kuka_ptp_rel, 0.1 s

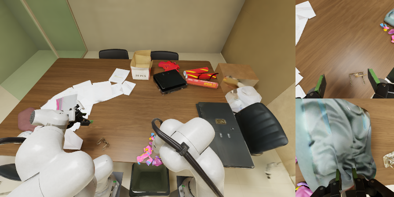R joints 77 21 -39 -160 29 170 -1, 318 -171 83, 2 -17 -98, 22 -96 18, 25. L joints 37 -29 4 -156 -45 125 108, 372 456 373, 47 -39 -79, -63 -78 0, 88. Camera -91 -12 1187, 63 4 -77, 6 -100 -1

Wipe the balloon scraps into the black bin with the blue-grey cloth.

R: PTP_REL {A1 -2.87, A2 1.52, A3 1.38, A4 2.81, A5 -1.01, A6 -0.41, A7 -2.85}
R: GRIP(0.2)
